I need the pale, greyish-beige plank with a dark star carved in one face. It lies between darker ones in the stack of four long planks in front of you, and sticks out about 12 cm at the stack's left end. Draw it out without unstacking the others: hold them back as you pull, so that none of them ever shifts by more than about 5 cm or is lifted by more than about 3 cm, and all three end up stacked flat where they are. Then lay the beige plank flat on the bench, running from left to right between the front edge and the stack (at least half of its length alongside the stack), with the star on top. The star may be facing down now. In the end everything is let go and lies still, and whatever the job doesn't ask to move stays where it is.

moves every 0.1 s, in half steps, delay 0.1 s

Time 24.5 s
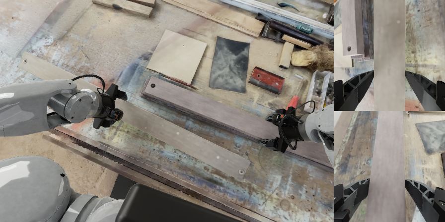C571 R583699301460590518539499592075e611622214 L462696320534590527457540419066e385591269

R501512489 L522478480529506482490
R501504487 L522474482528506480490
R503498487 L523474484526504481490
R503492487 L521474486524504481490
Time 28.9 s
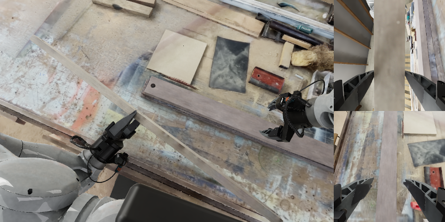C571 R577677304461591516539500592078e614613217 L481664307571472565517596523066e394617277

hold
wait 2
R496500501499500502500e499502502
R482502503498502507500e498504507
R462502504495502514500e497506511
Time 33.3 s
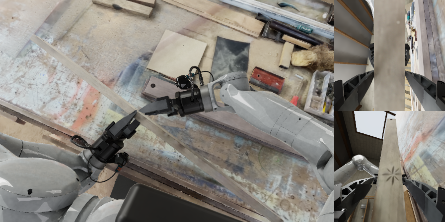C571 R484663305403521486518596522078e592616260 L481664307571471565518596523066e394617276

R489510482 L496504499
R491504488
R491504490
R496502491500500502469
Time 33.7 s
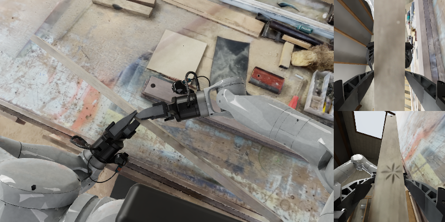C571 R482665302403521486518596522078e592616261 L481664307570471565518596523066e393617275

R499502496500500500469
R500500500500500500482
R500500500500500500482
R500498502500500500482
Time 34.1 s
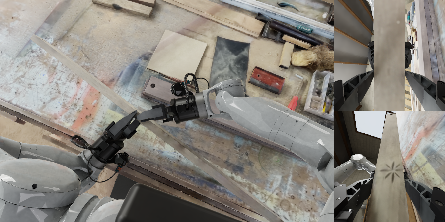C571 R481665301403521486518596522066e592616260 L481664307570471565518596523066e393617274

R500498502 L500500500500500502514
L500500500500500502513
R500498500 L498502500500500500510
R498492500
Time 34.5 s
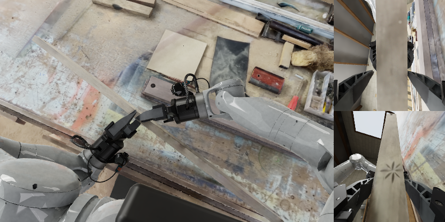C571 R482666301404522486519596522066e592616260 L481663307571471564518595524078e393617274

R498492500 L499504502
R498492500
R498494500
R501494506 L494506491
R504494509 L487508483
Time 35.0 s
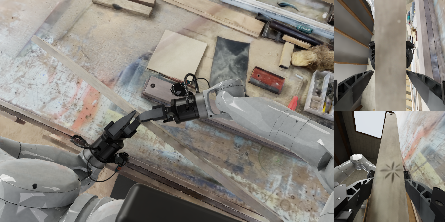C571 R482665301403521486518596522066e592616260 L481663307571470564518595524078e392617274

R507498511502500500490 L482510478497502503500e488496478
R506500509504500499490 L480508480495502503500e483488475
R504506509509498496490 L476504486495502505500
R504510509513498493490 L478500487493504506500
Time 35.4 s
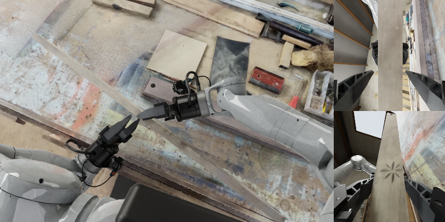C571 R483666303404523486519595524066e592615261 L477665303572473564517596522078e391615271

R504514507516498492490 L477498489491504506500
R503522505518496489490 L477498489489506507500
R503528503521496486490e499484511 L475496492488506509500
R501530506525496485490 L474494494488506511500
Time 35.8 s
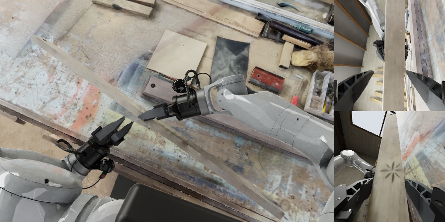C571 R484669304406531487524590536066e592614262 L472665301575481563512598515078e388608270

R501530504525494485490 L476492494488506509500
R500530502525494485490 L474492494490506509500
R501528504525496485490 L476492496490506509500
R501528504523496486490 L477492498490506511500
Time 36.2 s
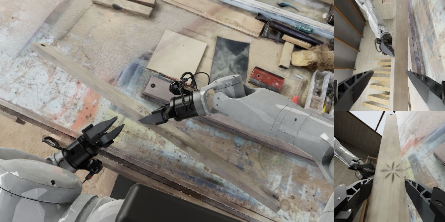C571 R484675305410543490532579552066e592611263 L467664300579492561505600506078e385597269

R503528505525496485490 L477488498490506509500
R503530503525494485490 L477488500490504509500
R500528502525494485490 L478486504490504511500
R501530504527496485490 L481484505492504508500
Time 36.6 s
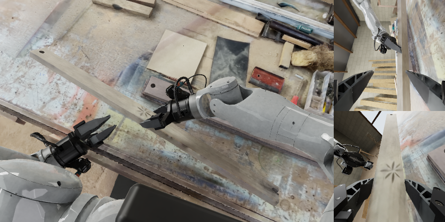C571 R485681306415553495537565567066e592610263 L462663300581503558498600498078e384586268

R498528500527494485490 L481482505494504508500
R500528498527494485490 L481482505492504508500
R498528499527494485490 L479482507492504508500
R498526499527496485490 L481482507494504508500
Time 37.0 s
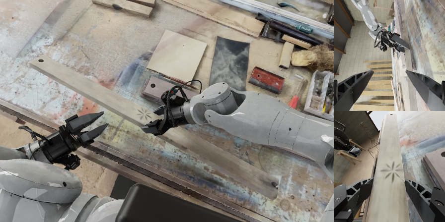C571 R485687306422563503540546579066e592609264 L457660301582512556491599491078e385575266

R497526497529496484490 L481482505492504510500
R497526495530494486490 L480482503492504510500
R495528495528494487490 L481482505492504508500
R497528497527494485490 L481484505492504508500
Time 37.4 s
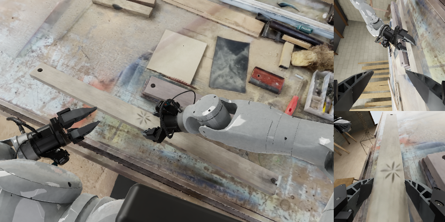C571 R485693305430570515541522588066e591609265 L452656303583522552484597485078e388563264

R497528495524494488490 L481484505492502510500
R495528495520496491490 L479484505492502510500
R496528499518498491490 L481484505492504508500
R497526497513498493490 L485488504494504508500
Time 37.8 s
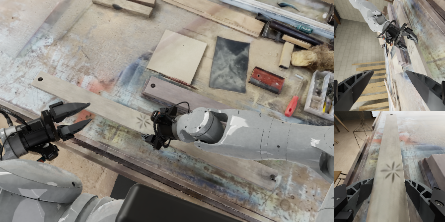C571 R485699304436573524539505592066e589610266 L448653304582531549477595479078e391555262

R498524499509498496490 L488492503495502505500
R499522502506500499490 L496496501
R500522506
R500518506
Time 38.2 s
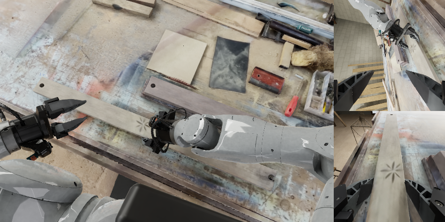C571 R484703304437574525539502592066e587612266 L446652305582533547474594478078e393552262

R499514504
R499506504504500501514
R499502504504500501513
R503504503502500500510
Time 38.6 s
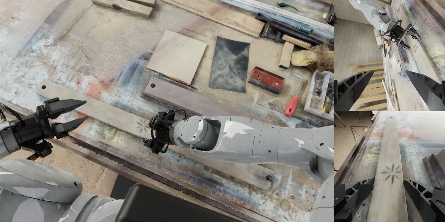C571 R483704304436573526538501592073e587613266 L446652304582533547474594478078e393552262

R507508502
R507508504
R505506503
R502504501
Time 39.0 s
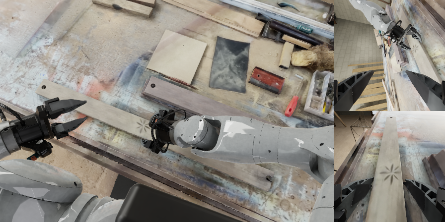C571 R484705304436573526538501592078e587613266 L446652304582534547474594478078e393552262

R506492499
R507478496
R510472498
R508472500
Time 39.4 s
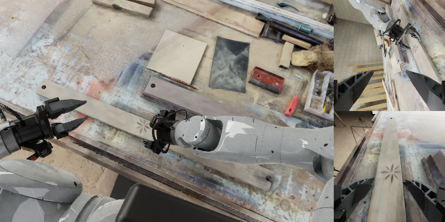C571 R485702303437573526538501592078e588612266 L446652304582534547474594478078e393552262

R508474500
R506476500
R506478500
R506482500
